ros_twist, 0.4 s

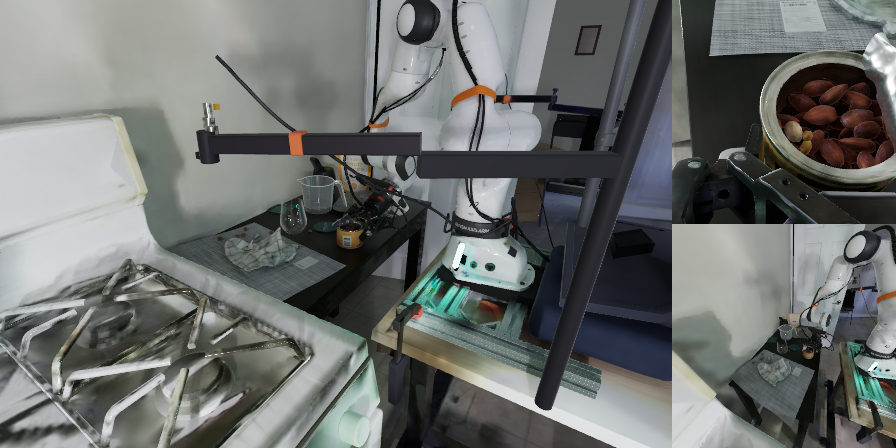R 367 7 29, 22 81 -54, 96 -26 0, 86. Camera -190 904 539, 51 -75 -41, -83 -56 0

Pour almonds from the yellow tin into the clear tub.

twist: {linear: {x: 0.000, y: -0.001, z: 0.000}, angular: {x: 0.01, y: 0.00, z: -0.01}}
gripper: {position: 0.089}
